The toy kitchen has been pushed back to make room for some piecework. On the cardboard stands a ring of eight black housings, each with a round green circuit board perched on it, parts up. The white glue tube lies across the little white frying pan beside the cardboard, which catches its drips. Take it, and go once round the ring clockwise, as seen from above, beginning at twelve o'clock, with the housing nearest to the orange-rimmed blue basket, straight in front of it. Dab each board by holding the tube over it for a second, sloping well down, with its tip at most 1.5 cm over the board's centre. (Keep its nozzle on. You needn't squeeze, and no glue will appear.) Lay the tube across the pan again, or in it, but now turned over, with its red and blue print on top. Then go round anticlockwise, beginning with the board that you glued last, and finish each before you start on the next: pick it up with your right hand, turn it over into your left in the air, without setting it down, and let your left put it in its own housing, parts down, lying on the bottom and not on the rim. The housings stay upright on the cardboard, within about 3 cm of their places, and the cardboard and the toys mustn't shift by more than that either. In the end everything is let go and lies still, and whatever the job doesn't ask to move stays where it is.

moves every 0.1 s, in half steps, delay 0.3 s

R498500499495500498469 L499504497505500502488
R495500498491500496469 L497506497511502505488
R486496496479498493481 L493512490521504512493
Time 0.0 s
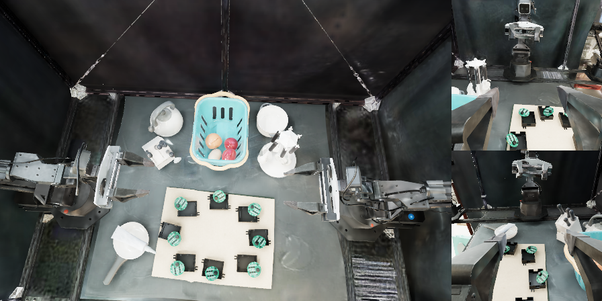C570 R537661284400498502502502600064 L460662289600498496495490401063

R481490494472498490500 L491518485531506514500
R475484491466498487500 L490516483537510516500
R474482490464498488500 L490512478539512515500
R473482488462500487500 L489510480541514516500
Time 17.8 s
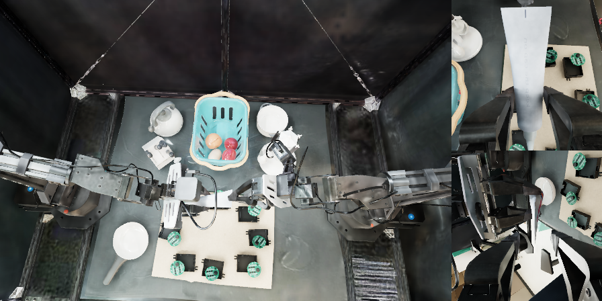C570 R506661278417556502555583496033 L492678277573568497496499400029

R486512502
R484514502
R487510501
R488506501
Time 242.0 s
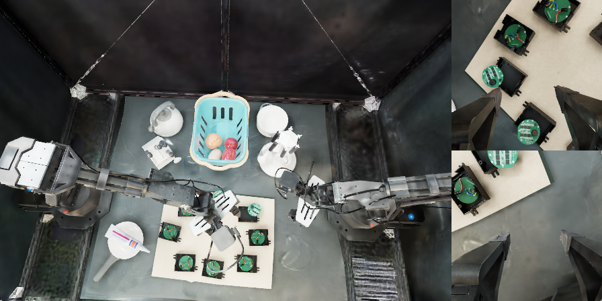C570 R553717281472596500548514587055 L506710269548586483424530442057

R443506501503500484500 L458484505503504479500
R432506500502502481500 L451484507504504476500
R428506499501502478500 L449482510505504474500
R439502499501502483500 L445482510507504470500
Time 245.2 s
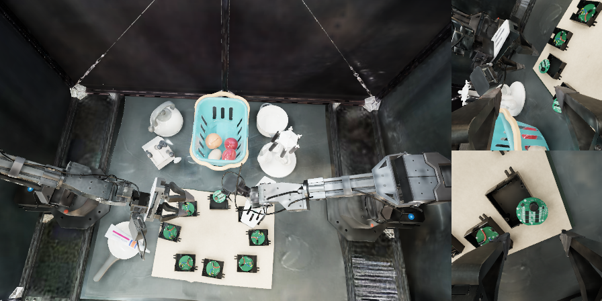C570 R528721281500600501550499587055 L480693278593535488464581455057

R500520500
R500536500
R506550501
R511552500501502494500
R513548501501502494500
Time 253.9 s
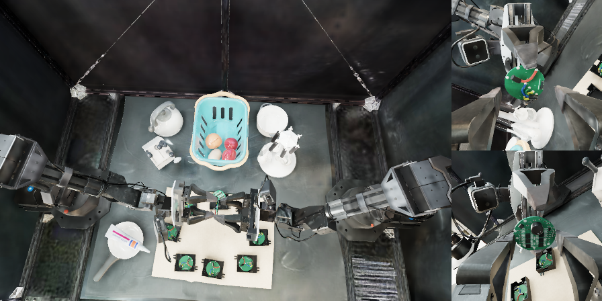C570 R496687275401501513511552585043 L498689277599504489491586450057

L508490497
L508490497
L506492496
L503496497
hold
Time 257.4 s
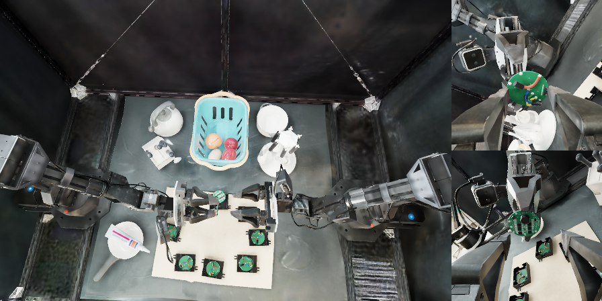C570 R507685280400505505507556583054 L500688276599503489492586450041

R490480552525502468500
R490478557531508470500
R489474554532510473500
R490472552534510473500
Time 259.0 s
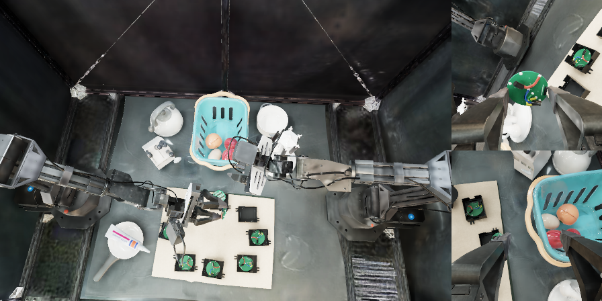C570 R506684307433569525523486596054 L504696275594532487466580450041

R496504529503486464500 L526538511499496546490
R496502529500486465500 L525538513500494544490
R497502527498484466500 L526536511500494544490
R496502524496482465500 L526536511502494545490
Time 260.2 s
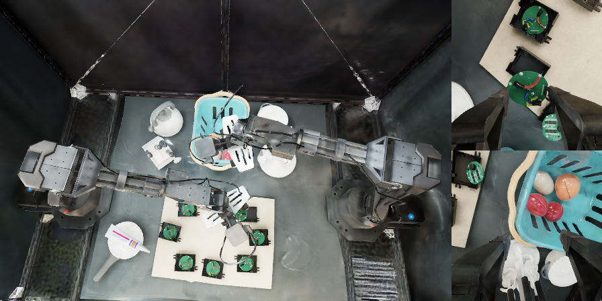C570 R506690318481598510469485594054 L515716276540591494421531448041

R497488503 L517514512505494528490
R497488503 L511502509502496514490
R497490503 L509498510503496512490
R497490503 L511498509503494512490
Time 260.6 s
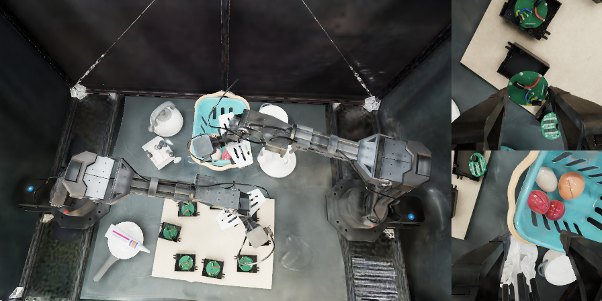C570 R506691318485599507465489593054 L518721277517598498417513446041

R498492504 L510502511504494515490
R499494502 L510502511504494515490
R499496502 L507500508502496514490
L507498508501496512490
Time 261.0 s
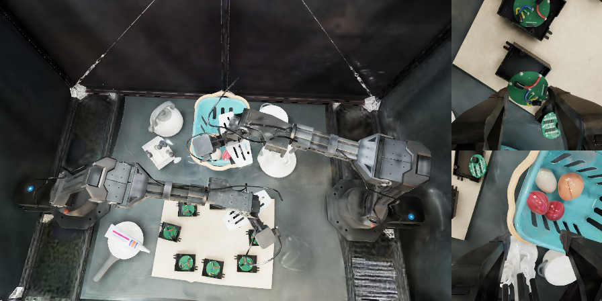C570 R506690318485599506465489593054 L519724277507600500417506445041

L505492509502496505490
L503488508
L503486508
L504484511
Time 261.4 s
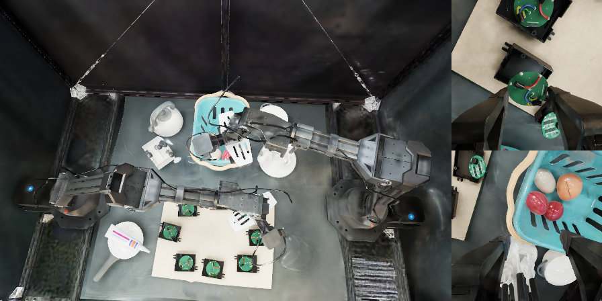C570 R505689319484599506466489593054 L520726277498600502417499444041

L503488508
L503488508
L502490505
L501492503
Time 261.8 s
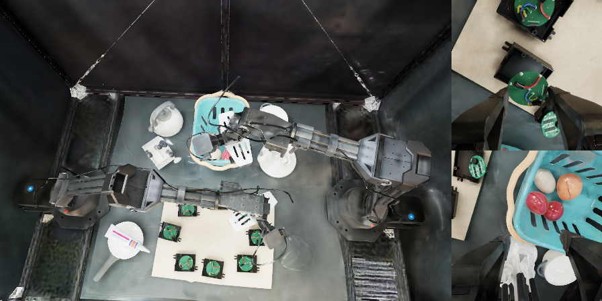C570 R505689319484599506466489593054 L520726278497600502418499443041

L500494500
L502492501
L500496500
L500494500
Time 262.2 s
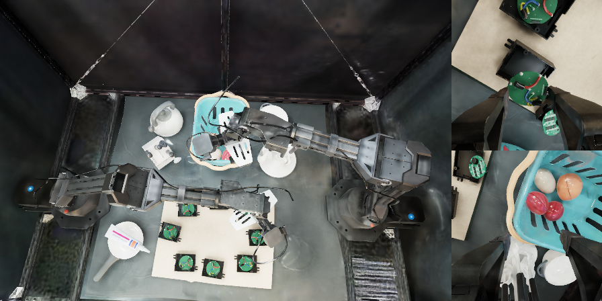C570 R505689319484599506466489593054 L521725278498600503418499443041

L500494500
L500494500
L500494500
L500496500
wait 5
L500512500499502502490
L500524500497506501490
L502532501497506501490
L501536503497506501490
L499538502498506504490
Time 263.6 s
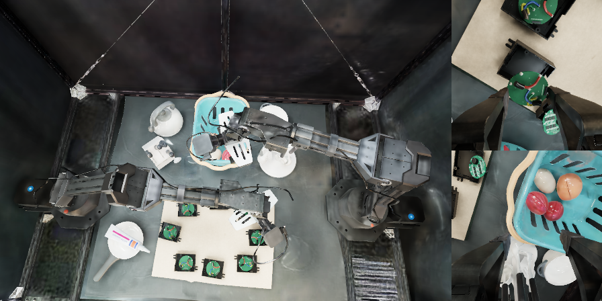C570 R505689319484599506466489593054 L521725278498600502418500443041

L497538501498506504490
L498538499498504504490
L496538498
L496540500499502506490
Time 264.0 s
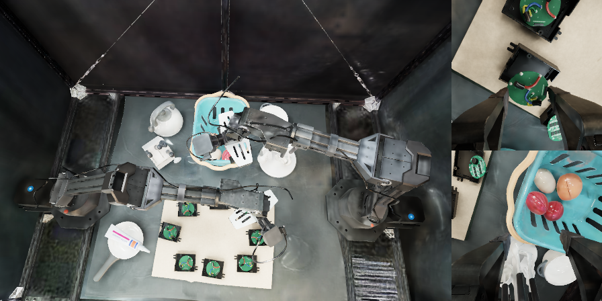C570 R505689319484599506466489593054 L522727279500600501417500445041

L493546501499504506490
L494544499499504506490
L494538499499502506490
L493534501
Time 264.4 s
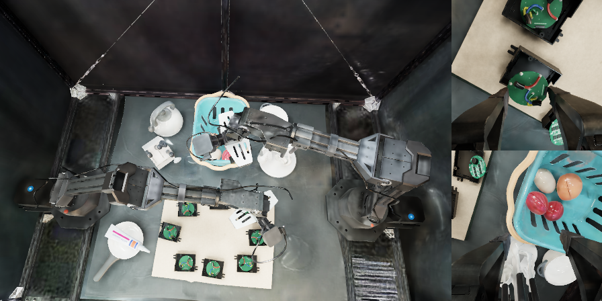C570 R505689319484599506466489593054 L522729279500600500416500446041

L492530499
L494530499
L494528499
L494522499
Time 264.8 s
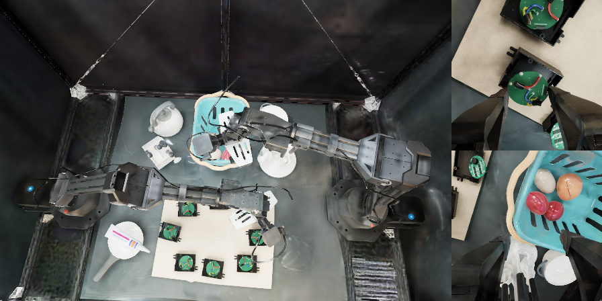C570 R505689319484599506466489593054 L522730279500600500416500446041

L497512501
L498508499
L500506500
hold
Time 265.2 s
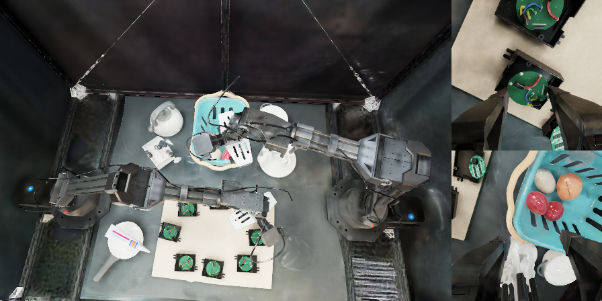C570 R505689319484599506466489593054 L521733279498600500416498446041

hold
hold
hold
L500496500501500498514
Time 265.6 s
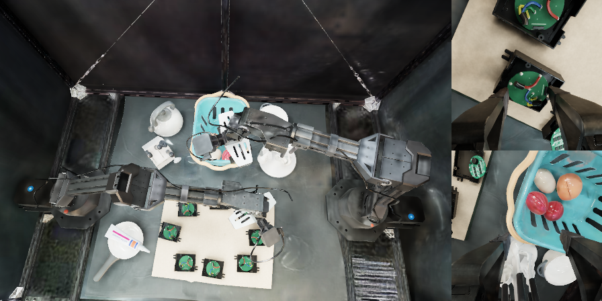C570 R505689319484599506466489593054 L521734279497600500416497447041

L502496501501500498507
hold
hold
L499496497
hold
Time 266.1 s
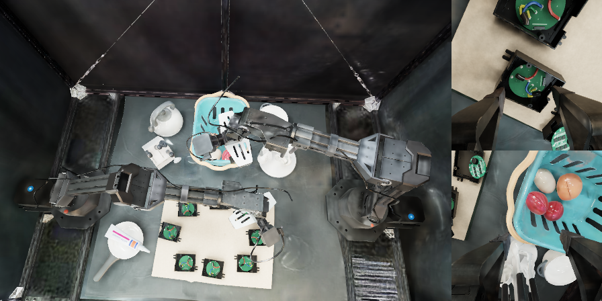C570 R505689319484599506466489593054 L521735279497600500416498447049

L501496498
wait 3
L500496500
hold
L502494501
L503492499
L502494501
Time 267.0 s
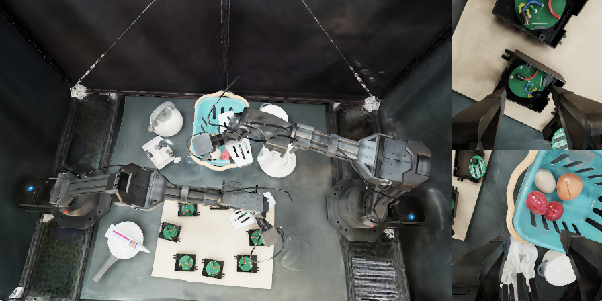C570 R505689319484599506466489593054 L521735279497600500416498447048

L502494501
hold
hold
hold
hold
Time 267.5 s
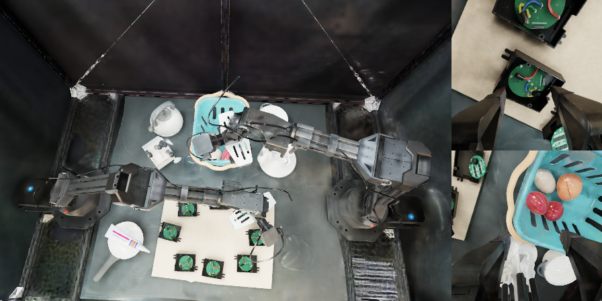C570 R505689319484599506466489593054 L521735279497600500416498447048

L501488498
L501476498
L495460498499498497510
L488448497501496494510
L467452496500490489506
L448462494498486484500
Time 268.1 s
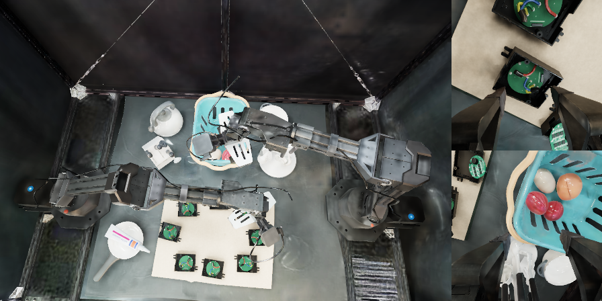C570 R505689319484599506466489593054 L521732279497600500416498447050

L432468489498486479500
L425474486496486479500
L433484488497488483500
L432486489497488483500
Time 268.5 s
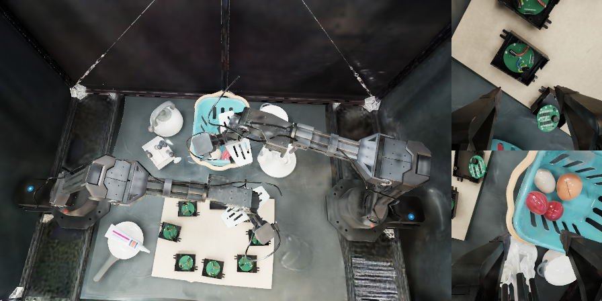C570 R505689319484599506466489593054 L515722280506600500420505441057

L425488491497486483500
L422484489496486480500
L422484489493488482500
L422486489491488481500
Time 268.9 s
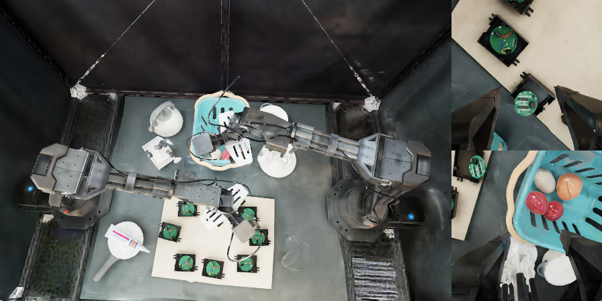C570 R505689319484599506466489593054 L504716278520598499427514433057

L421488491491486481500
L444502493493492490500
R497506492499498497500 L445502491493494490500
R496510485 L433502492491490490500
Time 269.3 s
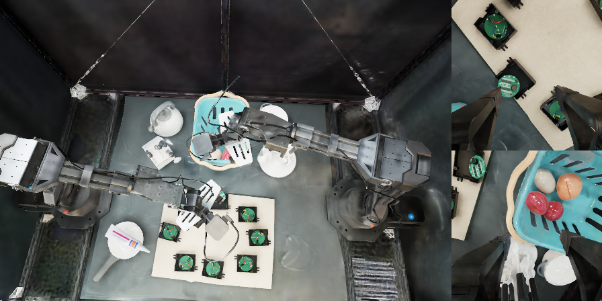C570 R505689319484599506466489593054 L491708277535594496436521426057

R494514480502496496500 L423492490489490484500
R494516480500494496500 L447504492493494490500
R490528465501490492500 L447508492493494492500
R486540452504486486500 L437504494489492491500
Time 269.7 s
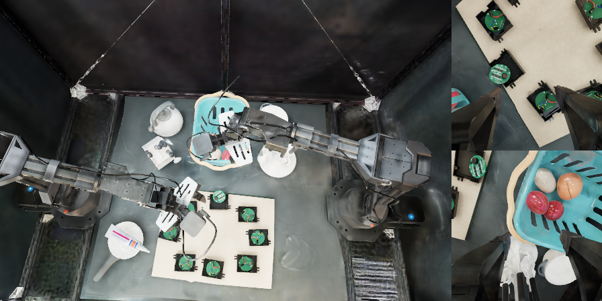C570 R506689318484599506466489593054 L481703276546589494444523420057

R484548438505482485500 L427496492486492487500
R489538451503488488500 L450508493492496494500
R489540451503488488500 L451512491492496494500
R487548446505486485500 L444508493488494492500
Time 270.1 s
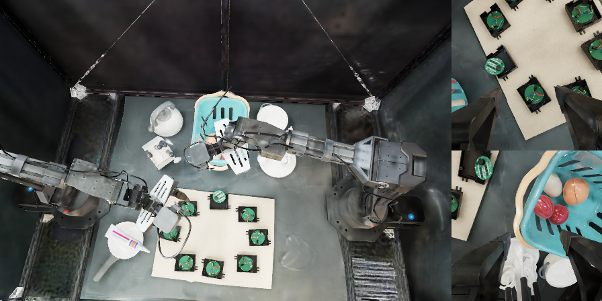C570 R504693313488599507460488591054 L471698275556582490451523416057

R484554434507482484500 L438502492487494490500
R483562435509480484500 L449510492489496495500
R481570444508482486500 L463518494494500499500
R485568456508484488500 L474524495495500502500
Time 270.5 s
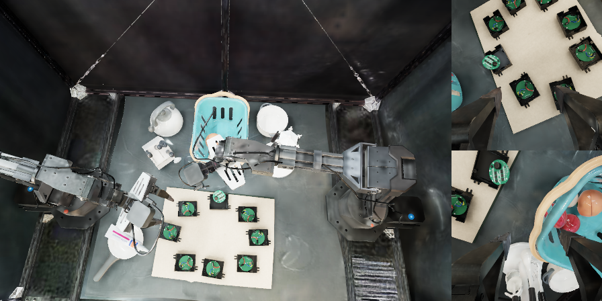C570 R502699305494599509453489588054 L461693274565575486457521412057

R487564470505488489500 L486528496
R491558481504490491500 L495532496500500509500
R493552486503492493500 L500534496502500510500
R494542489502492495500 L500534496502500510500
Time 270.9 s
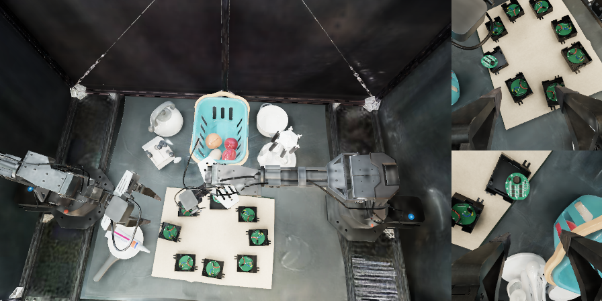C570 R499709296500599513444489582054 L455690273571569483460519410057

R497538488502492495500 L500534496504502511500
R499532488502494496500 L500534496504502511500
R500528489502494496500 L502526496503502508500
R505530489502494495500 L501518498
